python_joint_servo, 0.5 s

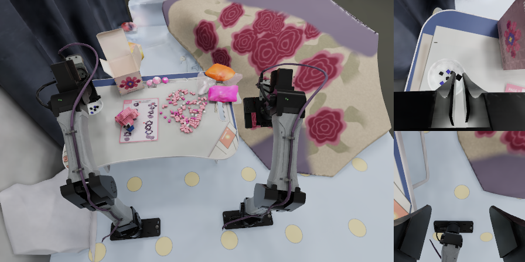R joints -12 86 110 -88 -6 -9, 274 -276 27, 45 1 -89, -2 -100 -2, 87. L joints 12 98 116 -53 -1 0, 443 330 67, 79 19 -58, 23 -97 0, 10. Camera -116 -25 702, 49 -3 -87, -9 -100 -2
right.servo_j([-0.209, 1.499, 1.915, -1.529, -0.106, -0.159])
right.gripper.move(0.087)
left.servo_j([0.218, 1.719, 2.029, -0.924, -0.016, -0.008])
left.gripper.move(0.010)

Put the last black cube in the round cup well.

left.servo_j([0.240, 1.776, 1.949, -0.974, -0.009, -0.001])
left.gripper.move(0.004)
